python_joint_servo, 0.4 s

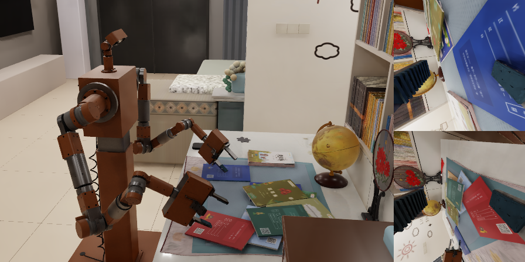R joints 116 -62 -52 -99 53 97 52, 516 -539 161, 79 29 -54, -51 -18 -84, 88. L joints -91 -103 128 -117 12 68 90, 533 80 57, 72 -44 -53, -45 28 -85, 88. Torso joints 65. Base. Head 0 52. Camera 600 -1718 877, -12 93 -34, 99 12 0
right.servo_j([2.025, -1.087, -0.908, -1.720, 0.930, 1.687, 0.902])
right.gripper.move(0.088)
left.servo_j([-1.591, -1.803, 2.235, -2.048, 0.217, 1.190, 1.566])
left.gripper.move(0.088)
torso.move(0.065)
base.move(0.000, 0.000, 0.000)
head.move(0.000, 0.908)

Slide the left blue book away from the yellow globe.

left.servo_j([-1.534, -1.798, 2.268, -2.114, 0.253, 1.210, 1.568])
head.move(0.000, 0.905)
